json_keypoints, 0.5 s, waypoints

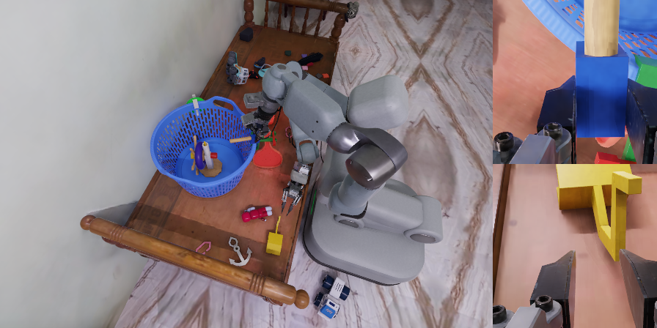R 193 209 73, 9 79 -60, 99 -4 10, 25. L 392 60 375, 19 6 -98, 55 -83 6, 22. Camera 241 638 1180, 16 -49 -86, -95 -31 0
{"right": {"points": [182.9, 113.8, 145.1, 171.1, 209.9, 70.8, 215.7, 208.2, 75.0]}, "left": {"points": [368.4, 53.6, 492.6, 403.4, 43.0, 376.3, 380.1, 77.8, 373.8]}}

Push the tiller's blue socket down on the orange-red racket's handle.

{"right": {"points": [185.3, 115.1, 146.6, 175.5, 211.6, 72.5, 220.1, 209.6, 77.6]}, "left": {"points": [334.7, 3.9, 484.5, 362.1, 2.1, 367.3, 353.8, 20.3, 366.7]}}
